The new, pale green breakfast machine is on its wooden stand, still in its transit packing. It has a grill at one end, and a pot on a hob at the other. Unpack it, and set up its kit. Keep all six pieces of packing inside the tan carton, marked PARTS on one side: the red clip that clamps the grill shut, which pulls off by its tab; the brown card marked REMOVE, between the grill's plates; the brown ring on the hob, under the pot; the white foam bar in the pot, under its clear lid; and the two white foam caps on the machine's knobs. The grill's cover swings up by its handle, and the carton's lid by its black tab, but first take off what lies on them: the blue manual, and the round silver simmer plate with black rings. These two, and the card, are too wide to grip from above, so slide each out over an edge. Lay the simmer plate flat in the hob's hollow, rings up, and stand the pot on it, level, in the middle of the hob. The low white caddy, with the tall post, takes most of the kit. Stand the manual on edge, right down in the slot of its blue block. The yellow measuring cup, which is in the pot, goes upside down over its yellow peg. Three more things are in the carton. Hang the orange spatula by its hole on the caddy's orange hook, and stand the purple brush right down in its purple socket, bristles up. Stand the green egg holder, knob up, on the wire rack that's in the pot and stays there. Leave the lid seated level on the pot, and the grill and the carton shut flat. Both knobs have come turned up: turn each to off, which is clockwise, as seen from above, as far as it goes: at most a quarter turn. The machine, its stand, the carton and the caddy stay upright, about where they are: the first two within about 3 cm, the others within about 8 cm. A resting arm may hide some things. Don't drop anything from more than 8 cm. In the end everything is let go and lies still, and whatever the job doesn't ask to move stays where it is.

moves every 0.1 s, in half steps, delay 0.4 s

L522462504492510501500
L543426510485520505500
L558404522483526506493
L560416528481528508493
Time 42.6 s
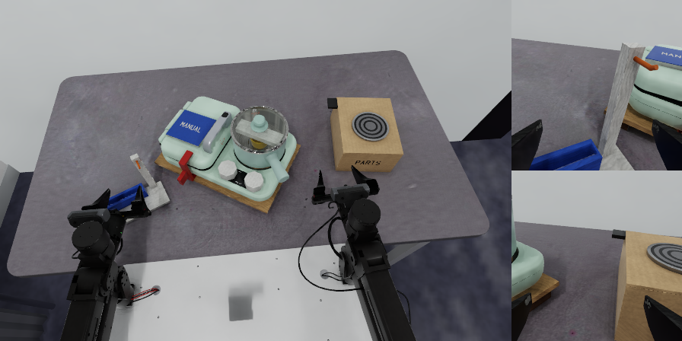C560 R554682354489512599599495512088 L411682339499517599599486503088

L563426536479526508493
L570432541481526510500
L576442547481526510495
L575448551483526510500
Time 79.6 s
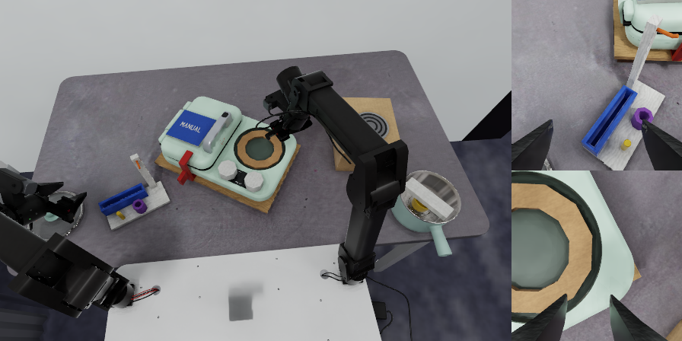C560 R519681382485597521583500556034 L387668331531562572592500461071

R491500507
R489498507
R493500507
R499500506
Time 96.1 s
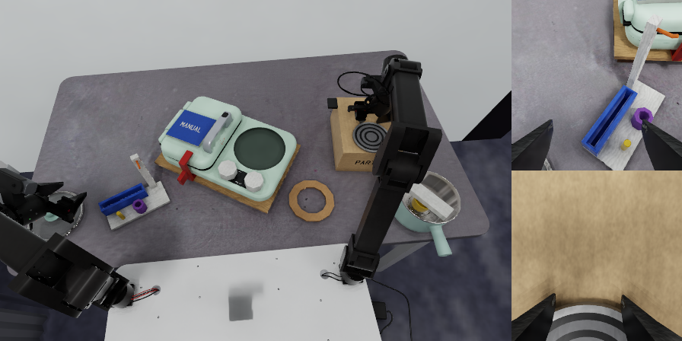C560 R587689397502598520600499497051 L387668331531562572592500461071

R503444468491492493500
R503448468502484484500
R501468466512476475500
R499488468515472473500
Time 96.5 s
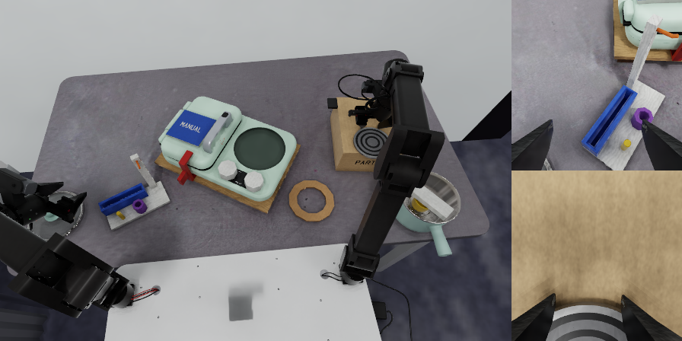C560 R586688393502599516600499497051 L387668331531562572592500461071

R502492474519472472500
R504492476521472472500
R504490478521472472500
R504490478521472472500
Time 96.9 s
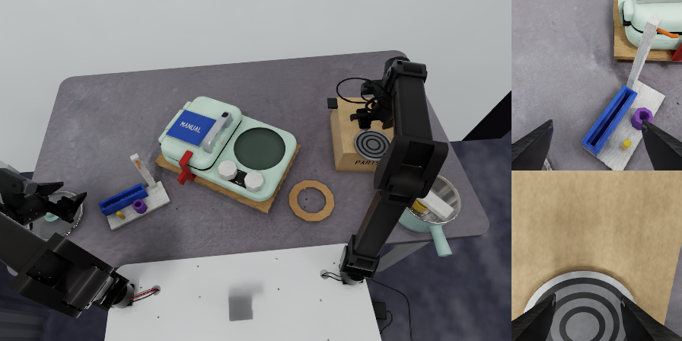C560 R586682387512597520599486508051 L387668331531562572592500461071

R502490478519472472500
R502488478519472470494
R502488476521472470494
R502488476521472472495
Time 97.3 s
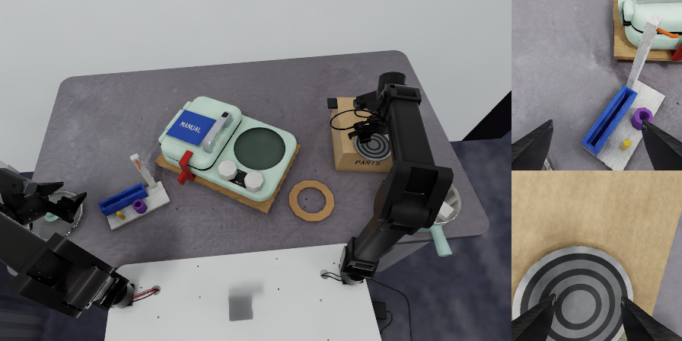C560 R586681380523590537591467524051 L387668331531562572592500461071

R500488478521472472500
R500488478521472472500
R500486478521472472500
R500486478521472470500
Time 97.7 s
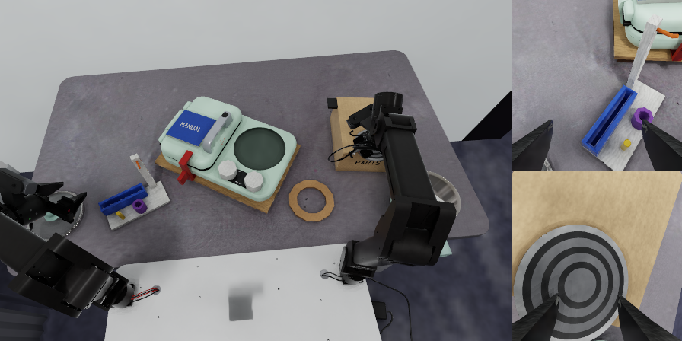C560 R585681375529581550580450533046 L387668331531562572592500461071

R498486478521472472500
R496488478519470472494
R496488478519470472495
R496490478521470472500
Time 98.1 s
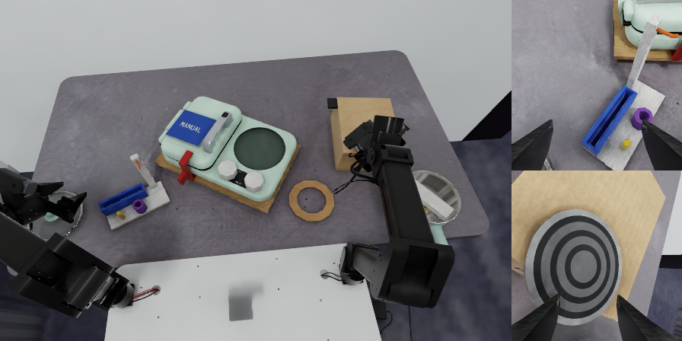C560 R585680369533568565564433538045 L387668331531562572592500461071

R496490478521470472500
R494494481521470472500
R494500483521470472500
R493512487521470472500
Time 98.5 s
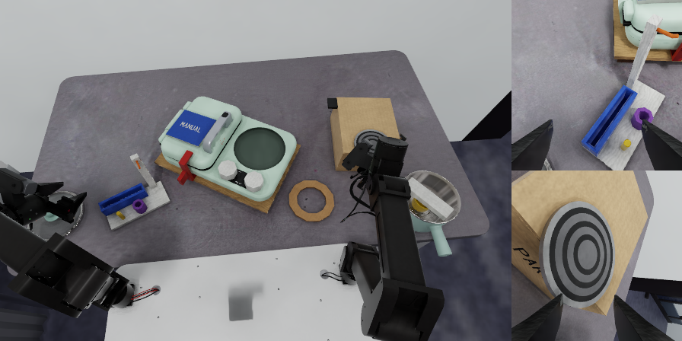C560 R585680364531554578545419538040 L387668331531562572592500461071

R493516491519472472500
R492506497514480479500
R496502502511484485500
R498506502511488489500
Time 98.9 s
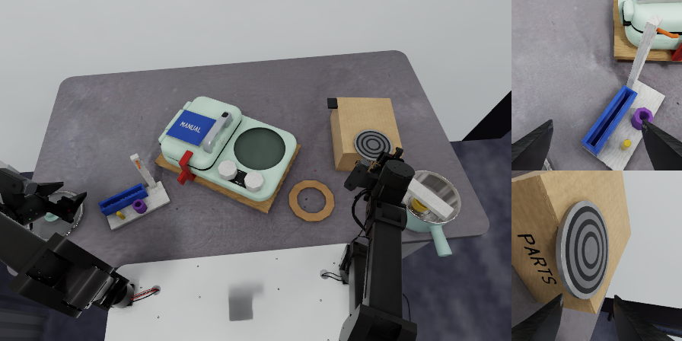C560 R585683359523538590523409533040 L387668331531562572592500461071

R496512502509490491500
R496508502507490491500
R498506500507490491500
R498508500507490491500
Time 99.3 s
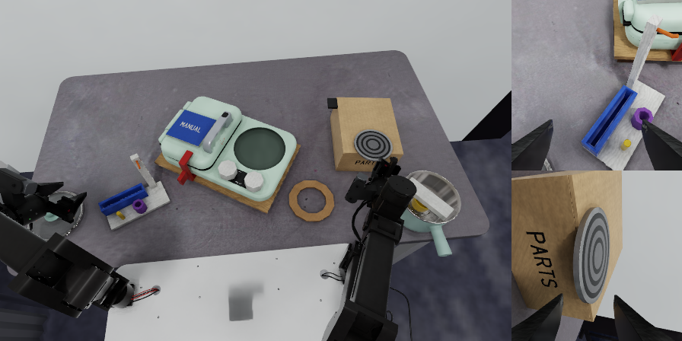C560 R584686359517531593512405529040 L387668331531562572592500461071

R498508502507492491500
R498500502507496493500
R498496500504498496500
R500496500
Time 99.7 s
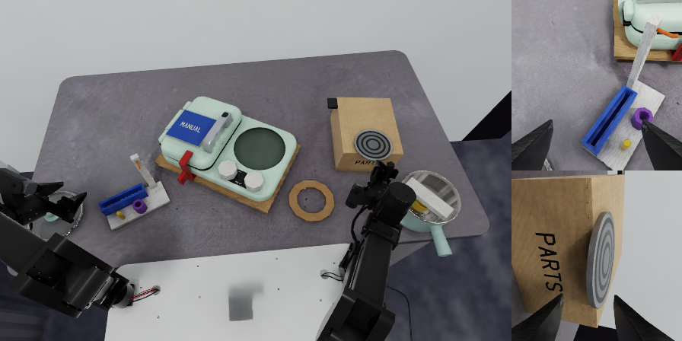C560 R584688359514528595507404527040 L387668331531562572592500461071

hold
hold
hold
hold
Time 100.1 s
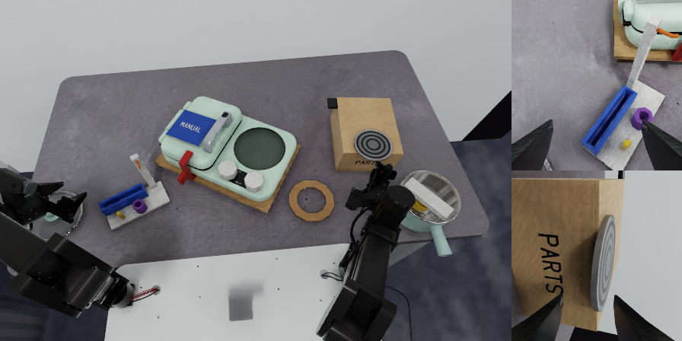C560 R584689359513525596505403525040 L387668331531562572592500461071

R502500524
R505502549
R511494553
R511488549506504497500
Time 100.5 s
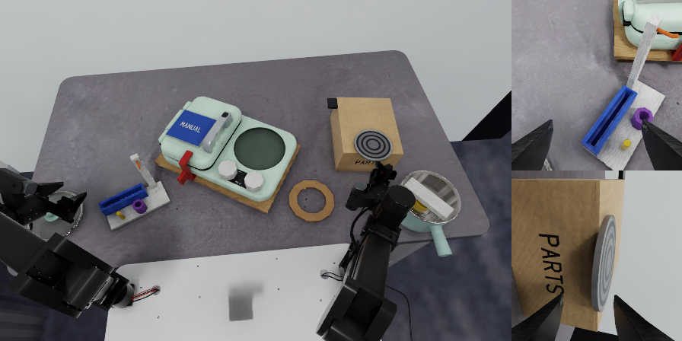C560 R584689360512526596505403526040 L387668331531562572592500461071

R507488529504502498460
R507486511504502500460
R504484502502502502476
R500484500500502502491
